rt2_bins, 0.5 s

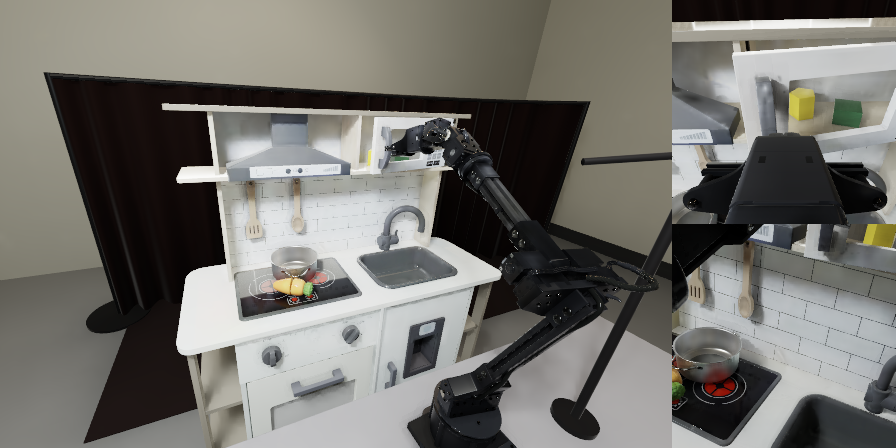R 320 -48 318, 97 -3 -25, -4 -100 -2, 0. Camera -197 337 396, 84 -40 -37, -42 -91 3

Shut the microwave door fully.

0 152 133 131 127 133 126 255
